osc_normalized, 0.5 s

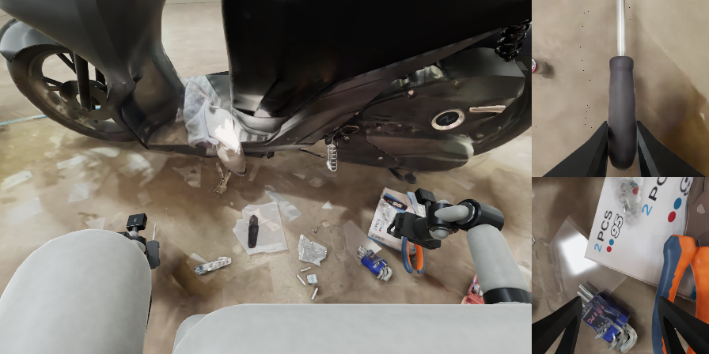R 467 -321 105, 41 16 -90, -20 -94 -26, 61. L 414 387 57, 40 4 -92, 17 -98 3, 21. Base. Camera 63 60 752, 70 0 -72, 0 -100 0

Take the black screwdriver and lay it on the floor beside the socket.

[0.003, -0.266, -0.034, -0.292, 0.057, -0.069, -0.72, 0.065, 0.063, -0.185, 0.040, 0.010, 0.016, 0.69, 0.000, 0.000, 0.000]
